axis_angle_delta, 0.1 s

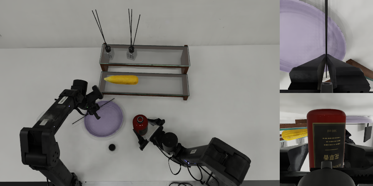R 265 7 66, 64 74 -19, -76 65 0, 69. L 370 226 30, 20 -28 -94, 82 57 0, 2. Camera -10 -7 906, 47 1 -88, -1 -100 -2

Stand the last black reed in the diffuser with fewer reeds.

right position: 0.0 0.0 0.0; rotation: 0.40 0.51 -0.77 0.1; gripper: 2.8
left position: 0.5 -0.2 4.3; rotation: -0.51 -0.80 0.31 3.5; gripper: 0.0
